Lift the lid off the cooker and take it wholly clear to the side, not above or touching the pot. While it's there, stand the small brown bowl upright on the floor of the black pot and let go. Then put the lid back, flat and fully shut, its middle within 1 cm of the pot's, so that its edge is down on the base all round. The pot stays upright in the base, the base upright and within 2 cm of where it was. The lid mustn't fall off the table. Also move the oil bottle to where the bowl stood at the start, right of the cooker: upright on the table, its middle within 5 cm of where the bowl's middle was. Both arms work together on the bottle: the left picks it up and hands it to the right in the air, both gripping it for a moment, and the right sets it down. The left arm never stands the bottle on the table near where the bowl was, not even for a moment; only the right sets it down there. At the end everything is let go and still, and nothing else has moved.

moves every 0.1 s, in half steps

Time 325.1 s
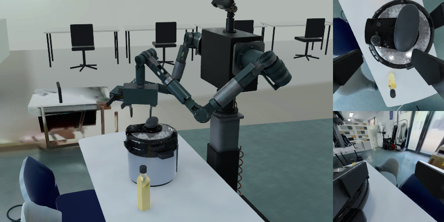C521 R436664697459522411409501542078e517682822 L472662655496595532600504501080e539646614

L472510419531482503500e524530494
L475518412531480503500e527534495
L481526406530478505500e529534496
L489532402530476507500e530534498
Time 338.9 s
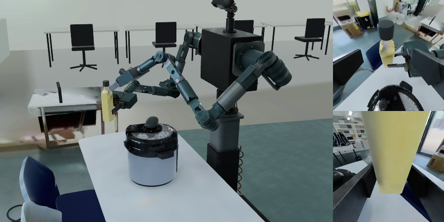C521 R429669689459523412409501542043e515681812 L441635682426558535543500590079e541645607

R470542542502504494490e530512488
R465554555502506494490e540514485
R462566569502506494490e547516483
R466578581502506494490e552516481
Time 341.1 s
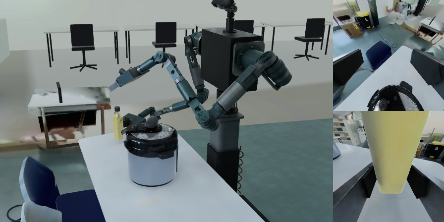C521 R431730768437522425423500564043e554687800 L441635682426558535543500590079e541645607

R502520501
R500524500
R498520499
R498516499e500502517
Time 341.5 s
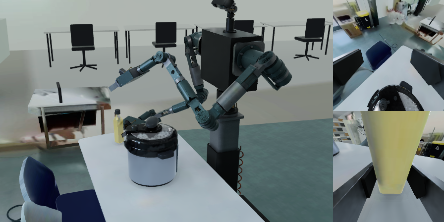C521 R430734768437522425424501565043e553687800 L441635682426558535543500590079e541645607

R500512500e501502520
R503512499
R500512500
R500512500
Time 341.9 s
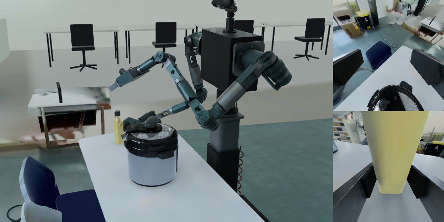C521 R430736768437522425424500564043e553688802 L441635682426558535543500590079e541645607

R500512500
R500508500501500498538
R501502498501500498538
R500502500500500500528
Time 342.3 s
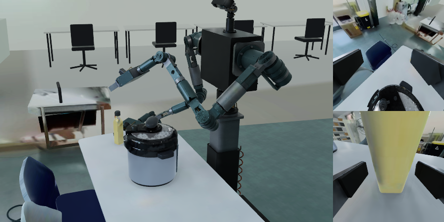C521 R430737768437522425423500564079e552688802 L441635682426558535543500590079e541645607

hold
hold
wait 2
R507492505
R511484510
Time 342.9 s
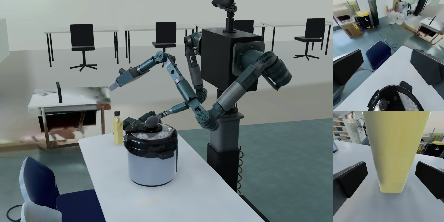C521 R431736769437522425423500564080e553688803 L441635682426558535543500590079e541645607

R512482515e520500520
R512484515e521500523
R512484513
R512482515
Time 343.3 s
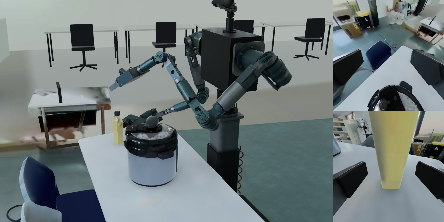C521 R433732771437522425423500564080e557688806 L441635682426558535543500590079e541645607

R512482515
R512482515
R512482513
R512484513
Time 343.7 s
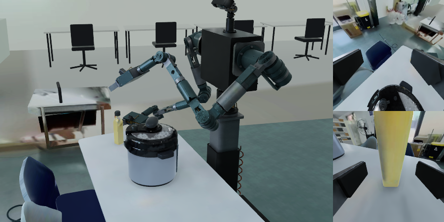C521 R436728774437522425423500564080e560687808 L441635682426558535543500590079e541645607

R513484516
R513482516
R512482515
R512482515
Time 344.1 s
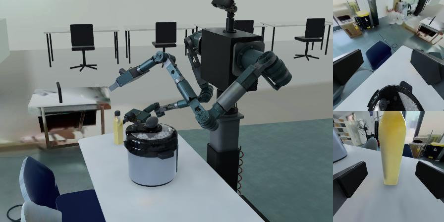C521 R438724777437522425423500564080e563687809 L441635682426558535543500590079e541645607

R512484515
R512484515
R505490508e512498515
Re507500511
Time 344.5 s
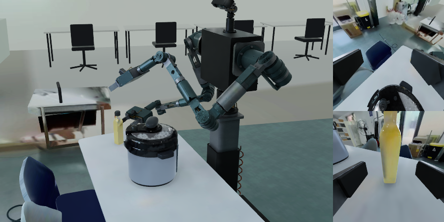C521 R440722780437522425423500564080e566687811 L441635682426558535543500590079e541645607

hold
hold
hold
hold
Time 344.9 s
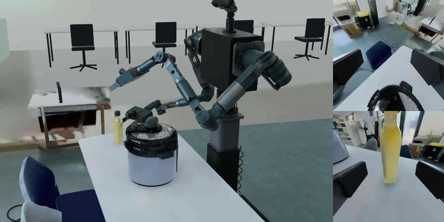C521 R440722780437522425423500564080e566687812 L441635682426558535543500590079e541645607

hold
hold
hold
hold
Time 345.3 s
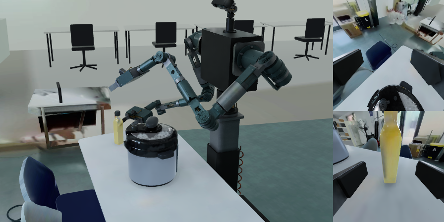C521 R440722780437522425423500564080e566687812 L441635682426558535543500590079e541645607

hold
hold
hold
hold
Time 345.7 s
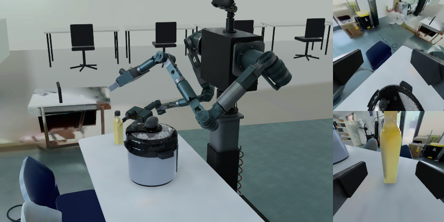C521 R440722780437522425423500564080e566687812 L441635682426558535543500590079e541645607

done
